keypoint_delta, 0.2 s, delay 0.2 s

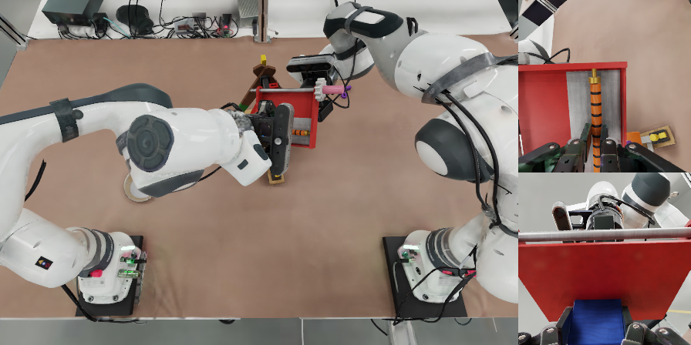R 76 543 323, -45 -21 -87, -85 41 34, 51. L 44 526 300, 52 72 47, -5 57 -82, 10. Camera 934, -1 94 35, 100 1 0

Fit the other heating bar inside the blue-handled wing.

R500500500467516514534484487 L500500500501496507500504495
